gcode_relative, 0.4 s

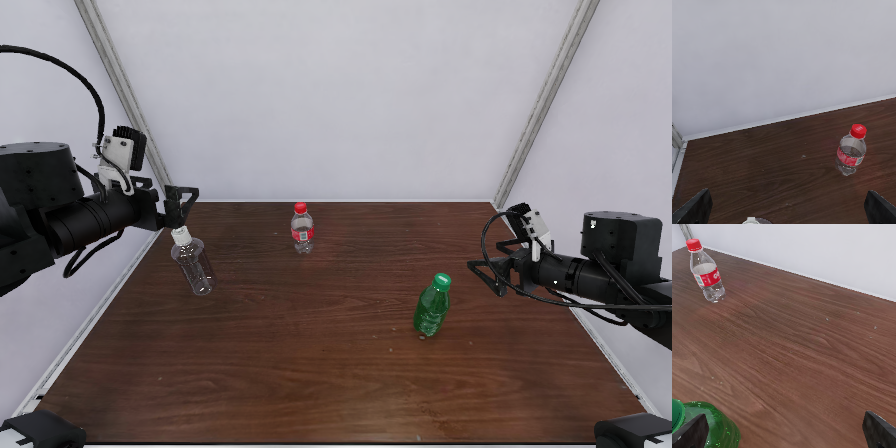R 297 -289 185, 74 51 -44, 56 -83 -2, 93. L 336 298 313, 94 -23 -25, -25 -97 -5, 93. Camera -80 7 575, 77 0 -63, 0 -100 0

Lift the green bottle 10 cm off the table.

T1 G91 G1 X-28.4 Y3.0 Z-40.0 A0.7 B0.4 C10.0 S93.0
